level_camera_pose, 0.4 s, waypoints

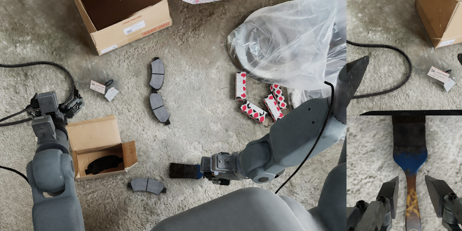R 107 1421 142, -35 94 1, 5 0 100, 34. L -313 1220 342, -15 59 80, 98 -2 19, 101. Camera 1445, 0 98 22, 100 0 0
R527855286465594501505500600034 L422805335485559580598498519101

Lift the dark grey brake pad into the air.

R527848285465594501505501600036
